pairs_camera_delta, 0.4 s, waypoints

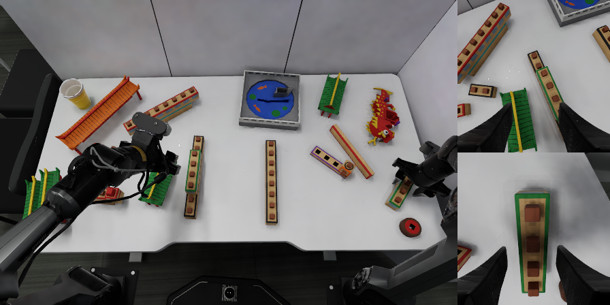R 503 94 839, 1 42 91, 78 57 -27, 52. L -156 5 716, 24 -7 97, 90 39 -19, 51. Camera 852, -2 -42 -91

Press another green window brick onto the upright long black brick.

R: position x=+1 y=+11 z=+20 rotation rx=+0.4 ry=+0.8 rz=-0.2 grip=-1 | L: position x=+0 y=+0 z=+0 rotation rx=+0.2 ry=+0.1 rz=+0.0 grip=+1
